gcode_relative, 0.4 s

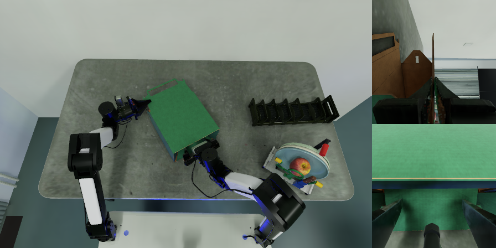R 363 -31 52, 76 43 -49, 49 -87 0, 87. L 534 179 123, 51 -86 -1, 1 0 100, 3. Camera 15 13 959, 44 -1 -90, 2 -100 2

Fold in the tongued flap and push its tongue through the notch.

T1 G91 G1 X-1.1 Y-0.2 Z-0.7 A0.2 B0.2 C0.1 S87.8
T2 G91 G1 X1.2 Y0.4 Z0.8 A-0.1 B-0.2 C0.0 S0.0
